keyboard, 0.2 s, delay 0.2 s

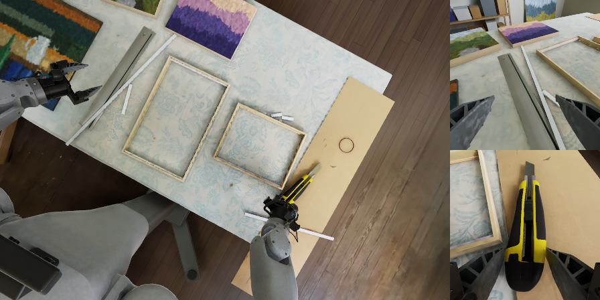R 223 940 -130, 39 82 42, 73 0 -69, 47. L -437 860 285, 67 57 47, 57 0 -82, 83. Camera 960, 0 100 5, 100 0 0

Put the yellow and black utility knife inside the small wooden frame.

R> a1 r14 w5 q5 x45 L> d27 f1 s10 e1
